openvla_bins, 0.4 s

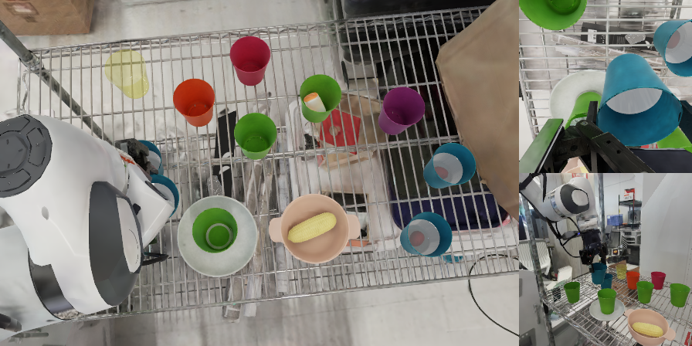R -160 40 708, 11 16 98, -13 -98 17, 75. Camera 855, 0 -26 -97

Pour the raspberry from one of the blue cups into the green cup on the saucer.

137 129 132 126 132 156 98
